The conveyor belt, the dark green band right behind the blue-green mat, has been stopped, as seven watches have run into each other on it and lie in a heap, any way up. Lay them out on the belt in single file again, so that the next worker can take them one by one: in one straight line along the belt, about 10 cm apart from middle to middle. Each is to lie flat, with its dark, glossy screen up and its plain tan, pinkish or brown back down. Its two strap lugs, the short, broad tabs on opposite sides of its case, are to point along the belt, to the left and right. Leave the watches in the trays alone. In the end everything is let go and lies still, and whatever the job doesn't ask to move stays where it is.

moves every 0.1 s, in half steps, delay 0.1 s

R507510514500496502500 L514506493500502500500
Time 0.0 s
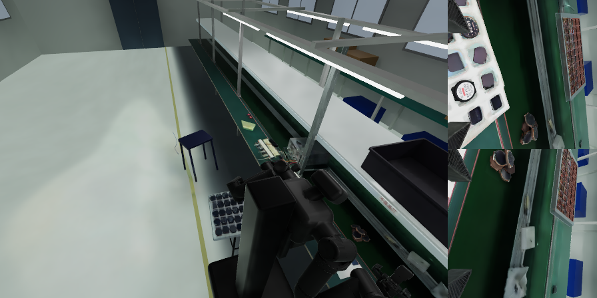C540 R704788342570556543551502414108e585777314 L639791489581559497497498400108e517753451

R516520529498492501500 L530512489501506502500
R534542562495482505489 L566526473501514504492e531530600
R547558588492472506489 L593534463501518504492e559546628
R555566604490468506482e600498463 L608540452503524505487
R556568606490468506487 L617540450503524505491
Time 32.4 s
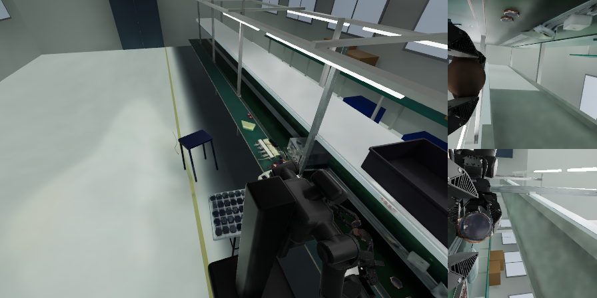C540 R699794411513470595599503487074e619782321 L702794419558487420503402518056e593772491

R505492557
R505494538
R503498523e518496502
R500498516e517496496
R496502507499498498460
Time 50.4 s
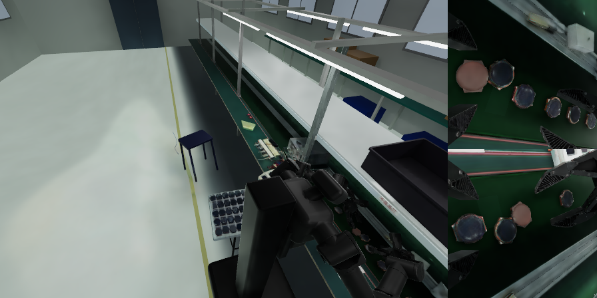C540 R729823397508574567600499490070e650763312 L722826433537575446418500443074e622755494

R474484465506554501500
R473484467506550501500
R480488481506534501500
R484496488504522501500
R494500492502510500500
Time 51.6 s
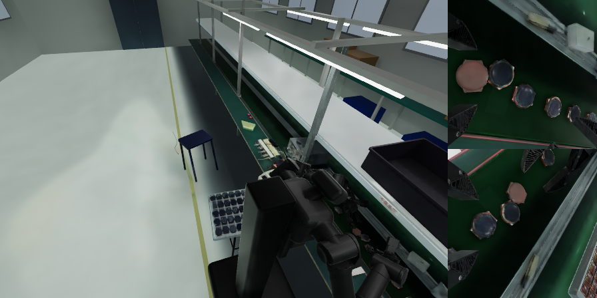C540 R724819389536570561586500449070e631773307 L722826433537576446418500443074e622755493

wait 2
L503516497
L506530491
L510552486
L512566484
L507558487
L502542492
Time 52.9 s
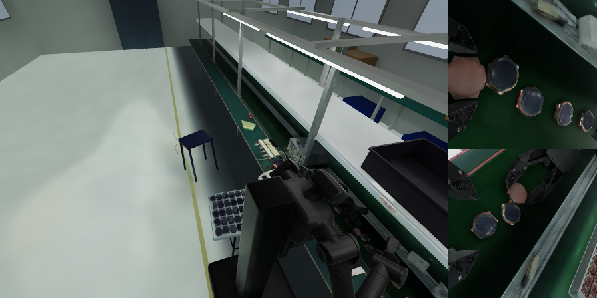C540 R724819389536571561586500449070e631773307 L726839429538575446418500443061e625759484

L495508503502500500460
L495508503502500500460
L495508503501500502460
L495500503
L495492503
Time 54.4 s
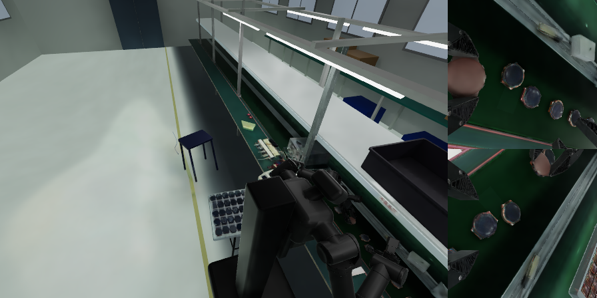C540 R724819389536571561586500449070e631773307 L716823440542575448422500437056e612757500

L506490499
L506490499
L504492499
L504494499
L502496500
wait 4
R495494503506500499500 L499496498493496502490
R490490508512498501500 L497492495488494507490
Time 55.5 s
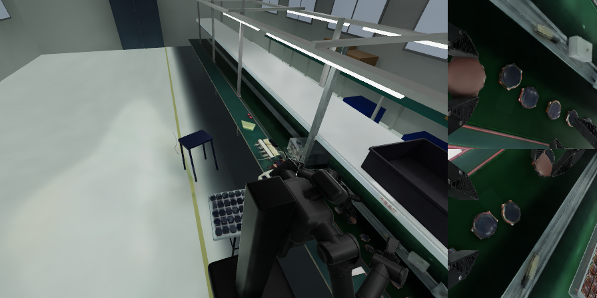C540 R724819389536570562586501449070e630773307 L717822440543573447423500436056e612757500

R478480515528496503500 L490490489474488514490
R470470523543494502500 L486484482462482520490
R464470520548494506500 L483484484457478524490
R462470520550494506500 L483482484456478526490
R464466522550494504500 L485480484455478526490
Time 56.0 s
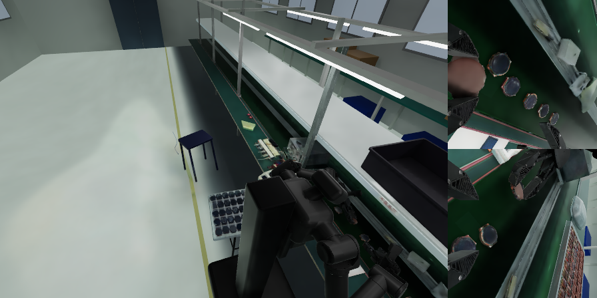C540 R717811395530547583589518458070e620776307 L714816436541562433434469431056e610760498

R461468523552492507500 L485480484455476526490
R463468524552492507500 L483484484455476526490
R466468522552494505500 L484482482455478526490
R465466526552494505500 L483484484455478526490
R465466526552492507500 L483482484453478525490e468542461
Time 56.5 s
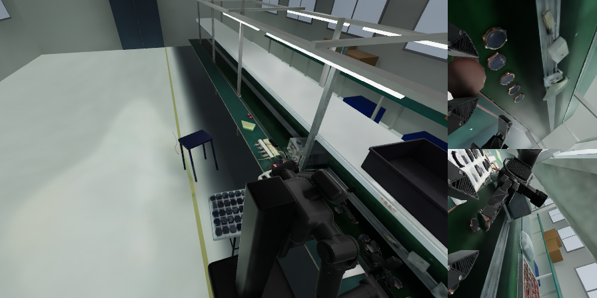C540 R707800401522503598591536479070e611780314 L711809431544541420459430442056e605766494

R467468525546492505505 L481484483453476525490e466546455
R473470524542494504505 L482480481453476525490
R483476520530496503500e509504515 L481482483455478526490
R490486516518498502500e514498495 L482484481452478527490
R494496509506498499500 L482484481453478525490
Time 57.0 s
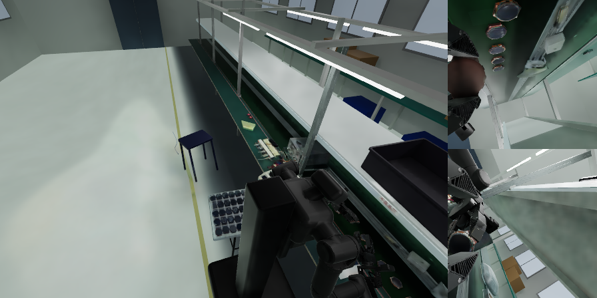C540 R700793406517469594590544498074e609783323 L707802426554517418487405472056e597776484

R497500505 L482486481453478525490
R501496502 L482484481453478525490
R501496504e513494481 L480482481453478525490
R501496504e516492477 L480484481457480524490
R497502503 L482488481461482523490e436512466
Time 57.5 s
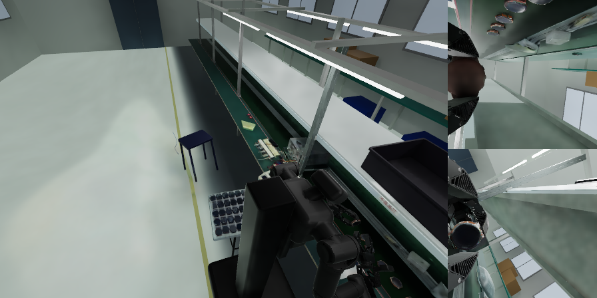C540 R700792406517467593590544499074e610783321 L704796422568497427510401513056e585783469

L487492486471486516490e452502494
L483502484485494509490
L490500489493498504490
Re509496488 L496500493
Re509496490 L497500495
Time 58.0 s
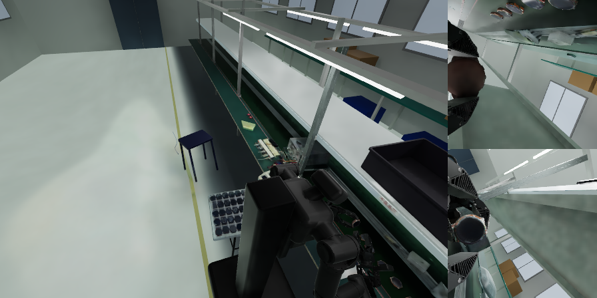C540 R700792407517467593590544499074e611782320 L702794420575492435518407532056e576785465

L497502495
L497502495
L497502495
L497502497
hold
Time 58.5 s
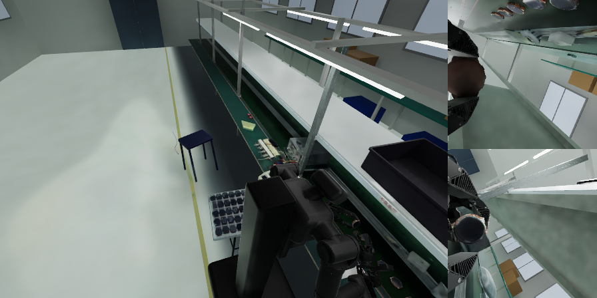C540 R700792407516467593590544499074e612782319 L702794419575492435518407532056e576785465

hold
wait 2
R500500516
R501502531
R499500555 Le500494527
R500498568501498502500 Le500492533
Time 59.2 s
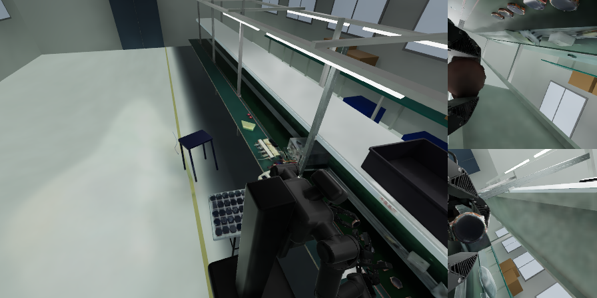C540 R700793411517468593590544499074e613782320 L702794419575492435518407532056e576785465

R498496557e520502517
R498496541e519498505 L502496499
R496502524
R498500516 Le501492529
R501500506500500500460 Le501492529
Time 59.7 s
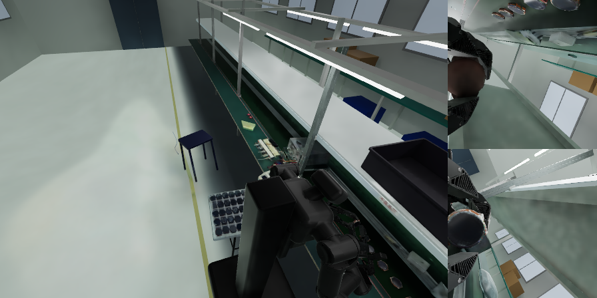C540 R700793421516468593589545500074e616783324 L702794419575492435518407532056e575784468

R499498504500500500460
R500498502500500500460
R500500502500500500460
R500500502500500500460
R500500502500500500460
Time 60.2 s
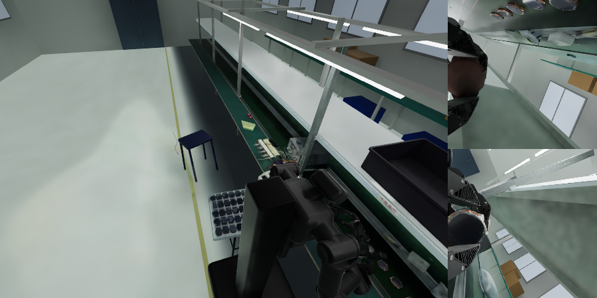C540 R700793422516468593590545500053e616783324 L702794420575492435518407532056e575783471

L498500500500502500520
L498500500500502500520
L499500498500500500518
L503504505500498500507
L501504504
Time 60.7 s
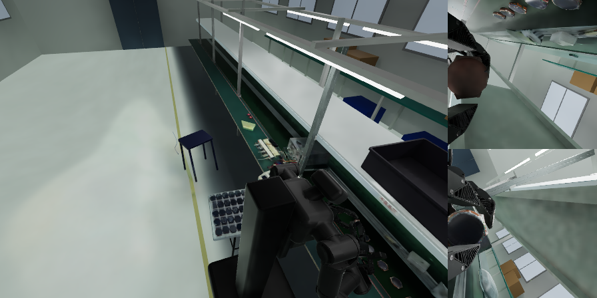C540 R700793422516468593590544500053e616783324 L702794419575492434518407532074e576783472

L501504504
hold
hold
L495502513
L488506522
R505508505492498498490e519492482 L480516549509502498500
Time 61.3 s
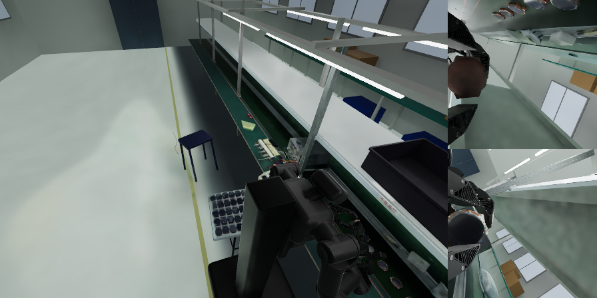C540 R700793422516468593590545500053e617783324 L701794420575492434518407532074e576782473

R507516512483496494490e528490476 L472524565518506494500
R515534524466492488490 L486528565536510488500
R520546538452490484490 L503526546549514485500
R527548542447488481490 L511516538552514482500
R527548542445486480490 L512516534550516479500
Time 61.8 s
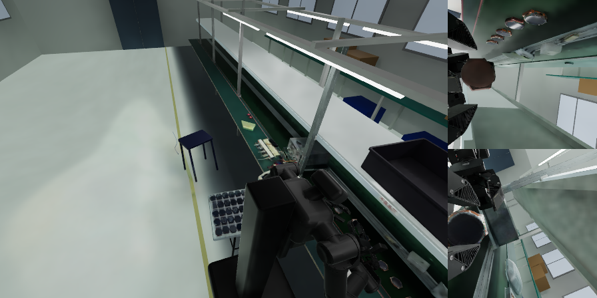C540 R703802428509494599593537494053e626780320 L698801433569506427511401503074e577777485

R528548544445486480490 L512514528550518481500
R528546544446486478490 L512516528552516482500
R528546544446486478490 L512514528550516479500
R530546544445486480490 L510516525550518481500
R529544550445486480490 L512516528552518482500
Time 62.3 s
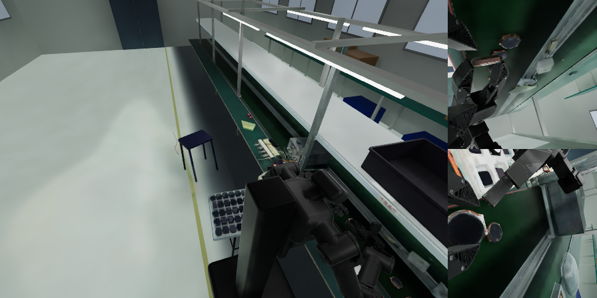C540 R709818438500544590598517491053e644772324 L700807442561530426491410457074e584770496

R528544552446486478490 L510516525552518482500
R530556555453488482490 L510516525550518481500
R531566557462490487490 L510516525550518481500
R523562541479494493490 L510516525550516481500e511486513
R516550527495498497490 L509518523550518481500e510488511
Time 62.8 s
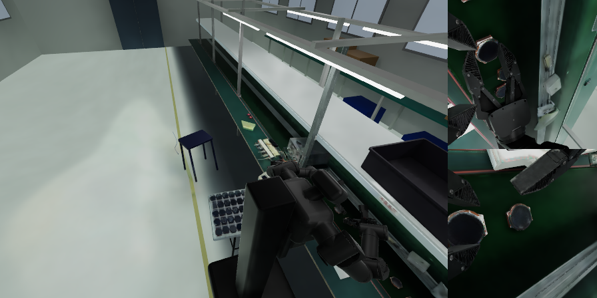C540 R716834451501576565600501498053e659764345 L703813450557554438470443423074e588764503

R509536506 L507518520549518483500
R502522500 L509518523551518484500
R502506500500500500518 L509516521547516483500
R502504499500500500518 L508516518543516484500
R502500500500500500516 L502514511529512491500
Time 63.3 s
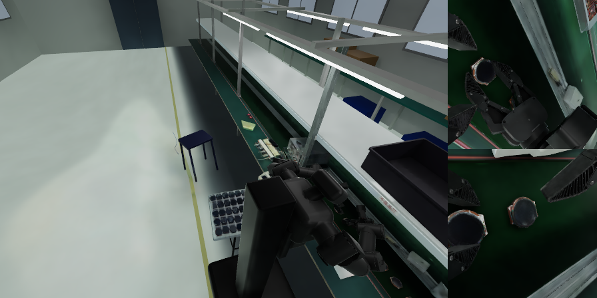C540 R717840453501577564600500498059e659762352 L706818458560568458453488413074e591760506

R500500500500500500507e512490495 L501508504518506494500
R500490498e514488485 L501504502509502496500
R507482487
R504454484
R503434480
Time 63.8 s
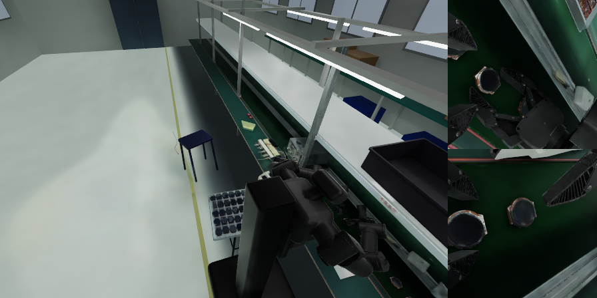C540 R717837452501577564600500498070e661761349 L707819459561571464449500414074e591759507

R523434448502500499505
R536446418502500499505
R551472391500502500507
R552484389502502500505
R547500398
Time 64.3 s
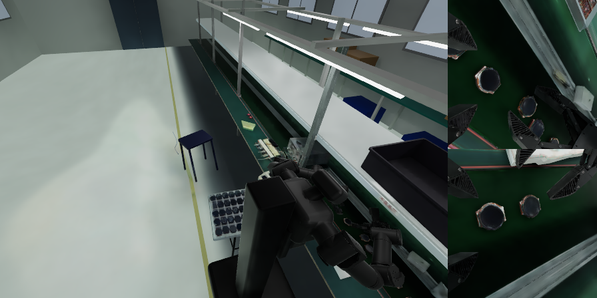C540 R725825434501576565600500499075e664758334 L707819459561571464449500414074e591759507

R541510409
R524512436
R517510457
R504504483
R499504494
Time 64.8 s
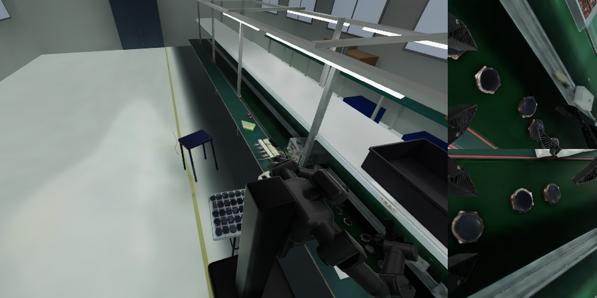C540 R733825418502576565600499498077e664755325 L707819459561571464449500414074e591759507

hold
hold
hold
hold
hold
hold
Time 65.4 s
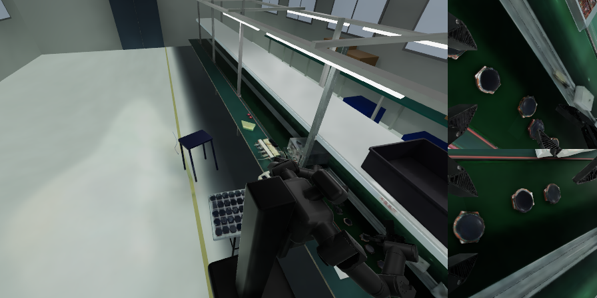C540 R732826418501576565600500498077e664755325 L707819459561571464449500414074e591759507

hold
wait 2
R501516504
R500530510
R494552523
R493562529
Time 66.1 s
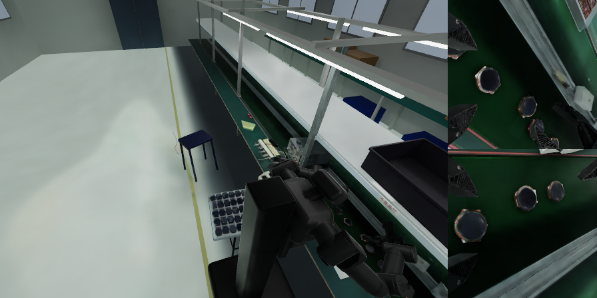C540 R733830418502576565600500497077e664756327 L707819459561571464449500414074e591759507

R492554523
R496536517
R499520512
R500512510
R501502506502500499460
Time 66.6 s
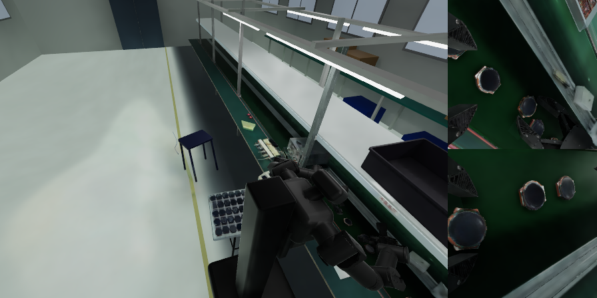C540 R732840422501576565600500498077e663759335 L707819459561571464449500414074e591759507

R501498506502500499460
R499498504500500500460
R500500500500500500460
R500500500500500500460
R500500500500500500460
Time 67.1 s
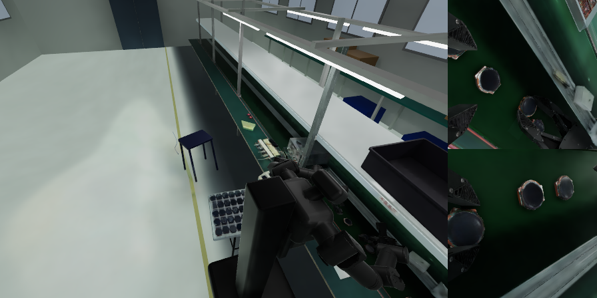C540 R732840423502575566600500498055e663759335 L707819459561571464449500414074e591759507

R500494500
R500486500
R499460494
R499438487500502500490
R500424457502508499490
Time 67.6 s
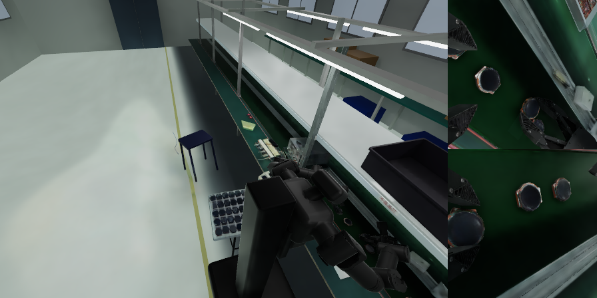C540 R732836422502576565600500497055e663758331 L707819459561571464449500414074e591759507

R497420429505514497490
R499444430504512499490
R496464458502506499490e478502454
R496482485e486506482
R497492497
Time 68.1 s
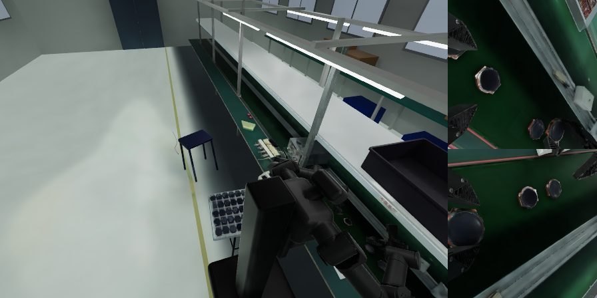C540 R731822409508574566599499489055e659756315 L707819459561571464449500414074e591759507

hold
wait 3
R499498504502508500490 L483492496499492498500
R498500508502514500490 L466482494497484495500
R494506517500530500490 L426470482496468491500
R491508527500544502490 L399458475495452486500
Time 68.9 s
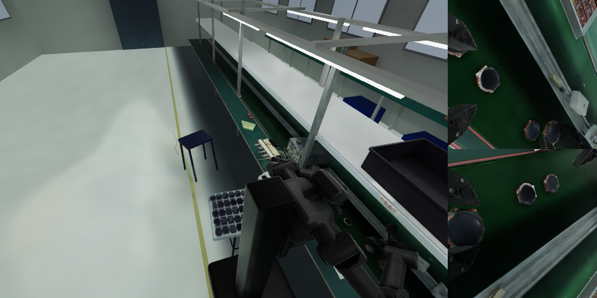C540 R732822409515574565598499479055e657759315 L703816459567568470458502409074e584760506

R478508538503548503490 L380460462491450485505
R481508536503552503490 L383460465491452485505e359530435
R481512536503552503490 L410476472492468492500e397522442
R482510539503552503490 L441486479493480496500
R481512536503554503490 L474494496498488500500
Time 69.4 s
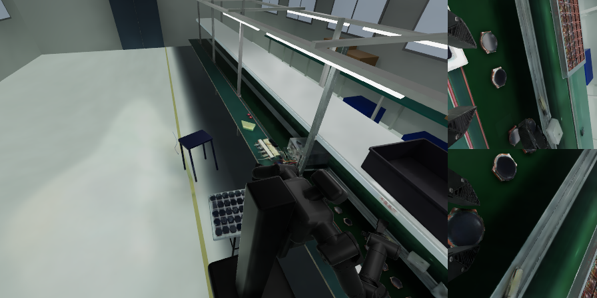C540 R731825415543575550577498437056e645772328 L680805453582558496495501400079e556766497

R480512538503554503490 L489500493
R478518538505554505490 L499502498
R478522538505554505490
R480538538503546505490
R483554535500540502490
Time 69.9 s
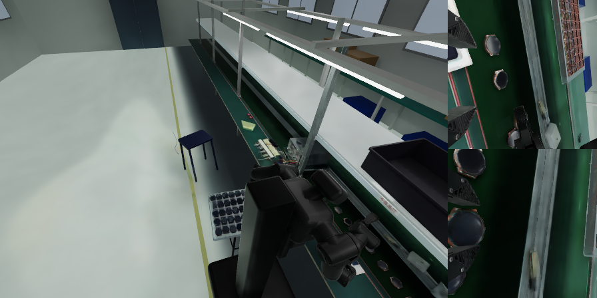C540 R728829422561575525537501407056e632780350 L678805453582557499499500400079e553766494

R489550530498520500490
R490546522
R500526510e524492487
R499512506e527492482
R507500498499498498516
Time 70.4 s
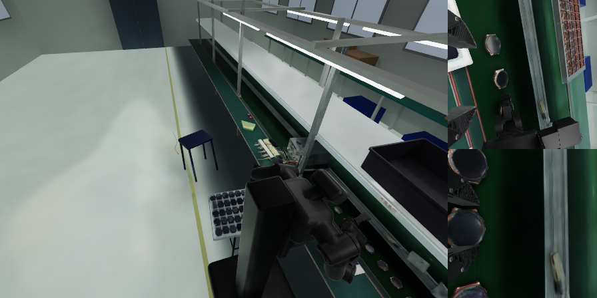C540 R725840427563576517525501403056e635779351 L678805453582558499499500400079e553766494

R504498501500498500516
R503498503500500500514
R503496503500500500506
R501496502
R501496502
